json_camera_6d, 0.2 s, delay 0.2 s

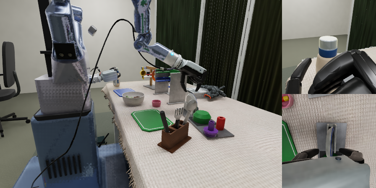R 230 -17 687, -1 96 28, 99 -4 17, 43, tips -11 66 133, -10 130 139, -16 85 83, -34 84 78, -53 89 76. L -205 -164 1159, 12 -24 96, 99 0 -13, 62, tips 20 54 129, 23 135 137, 23 85 77, 39 86 69, 57 92 62. Camera 286, 0 -96 -28
{"right": {"position": [0.230, -0.017, 0.687], "rotation": [-0.169, -0.275, 0.947, 0.986, -0.036, 0.165], "gripper": 0.043, "thumb": [-0.011, 0.066, 0.133], "index": [-0.010, 0.130, 0.139], "middle": [-0.016, 0.085, 0.083], "ring": [-0.034, 0.084, 0.078], "little": [-0.053, 0.089, 0.076]}, "left": {"position": [-0.205, -0.164, 1.159], "rotation": [-0.030, -0.971, -0.237, 0.992, 0.000, -0.127], "gripper": 0.062, "thumb": [0.020, 0.054, 0.129], "index": [0.023, 0.135, 0.137], "middle": [0.023, 0.085, 0.077], "ring": [0.039, 0.086, 0.069], "little": [0.057, 0.092, 0.062]}}

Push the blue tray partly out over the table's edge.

{"right": {"position": [0.230, -0.017, 0.687], "rotation": [-0.170, -0.276, 0.946, 0.985, -0.037, 0.167], "gripper": 0.048, "thumb": [-0.011, 0.066, 0.133], "index": [-0.010, 0.129, 0.139], "middle": [-0.016, 0.085, 0.083], "ring": [-0.034, 0.084, 0.078], "little": [-0.053, 0.089, 0.076]}, "left": {"position": [-0.205, -0.158, 1.145], "rotation": [-0.048, -0.998, 0.050, 0.987, -0.055, -0.151], "gripper": 0.068, "thumb": [0.020, 0.055, 0.129], "index": [0.023, 0.135, 0.137], "middle": [0.023, 0.085, 0.077], "ring": [0.039, 0.086, 0.069], "little": [0.057, 0.092, 0.062]}}
